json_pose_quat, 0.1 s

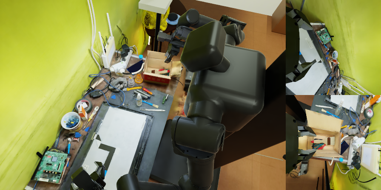R 242 -347 190, 31 7 -95, 27 -96 2, 49. L 361 441 229, 76 -28 -58, -37 -93 -4, 107. Camera 95 436 1009, 20 -48 -85, -93 -37 0
{"right": {"position": [0.242, -0.347, 0.190], "rotation": [0.014, -0.977, -0.135, -0.163], "gripper": 0.049}, "left": {"position": [0.361, 0.441, 0.229], "rotation": [0.069, 0.872, -0.175, 0.451], "gripper": 0.107}}

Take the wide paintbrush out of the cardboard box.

{"right": {"position": [0.245, -0.342, 0.145], "rotation": [0.019, -0.979, -0.148, -0.140], "gripper": 0.048}}
